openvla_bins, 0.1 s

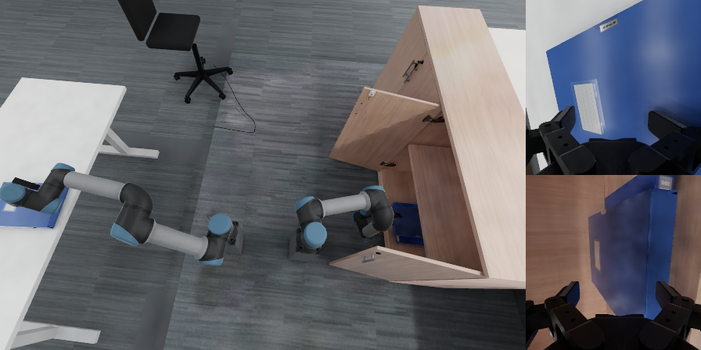R 968 316 1762, 91 25 32, -40 34 85, 85. L -1166 128 1172, -61 20 77, 76 42 50, 85. Camera 1855, 0 -42 -91

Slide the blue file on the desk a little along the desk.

128 128 128 128 128 128 255 133 128 128 128 128 128 255
